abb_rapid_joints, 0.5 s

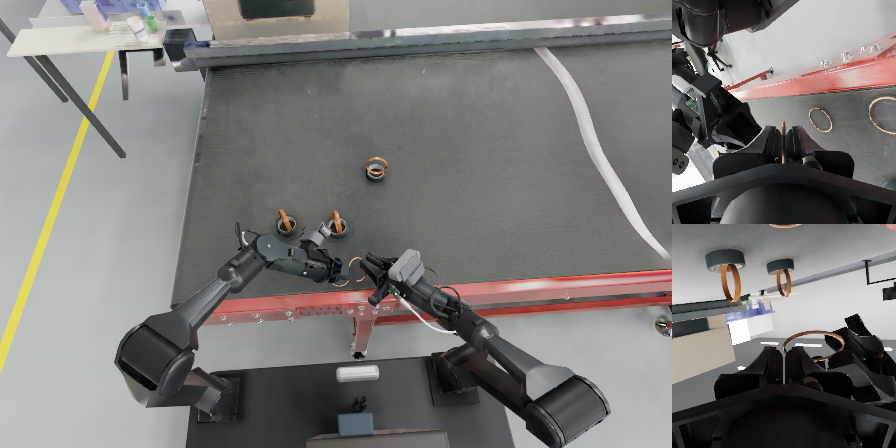R joints 22 58 -11 -41 -37 40, 231 -100 146, 70 69 -20, -67 72 16, 1. L joints -31 88 -59 -60 51 23, 203 -50 148, -7 -78 -62, 40 55 -73, 2. Camera -96 -6 936, 48 -3 -87, -11 -99 -2
T_ROB_R: MoveAbsJ [22.3,58.1,-10.7,-41.4,-36.8,39.6], vmax, fine, tool0;
T_ROB_R: g_MoveTo 1.2;
T_ROB_L: MoveAbsJ [-31.5,88.1,-59.3,-59.6,51.3,23.3], vmax, fine, tool0;
T_ROB_L: g_MoveTo 2.4;

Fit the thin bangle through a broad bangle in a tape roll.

T_ROB_R: MoveAbsJ [22.5,58.1,-10.7,-41.4,-36.8,39.6], vmax, fine, tool0;
T_ROB_R: g_MoveTo 16.2;
T_ROB_L: MoveAbsJ [-31.5,88.1,-59.3,-59.6,51.3,23.2], vmax, fine, tool0;
T_ROB_L: g_MoveTo 0.0;
